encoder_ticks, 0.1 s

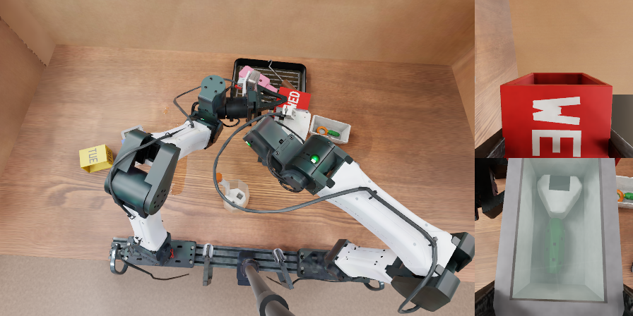R joints 53 81 83 -71 32 53, 253 -69 264, 60 -10 -79, -14 -99 1, 70. L joints -22 108 60 47 62 -88, 377 -60 246, 11 -99 0, -2 0 100, 55. Camera -19 39 858, 37 1 -93, 6 -100 1
2647,2972,2989,1239,2413,2654,70,1793,3282,2733,2588,2748,1047,55

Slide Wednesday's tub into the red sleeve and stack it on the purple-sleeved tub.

2656,2976,2988,1240,2425,2674,30,1790,3266,2702,2604,2758,1048,14
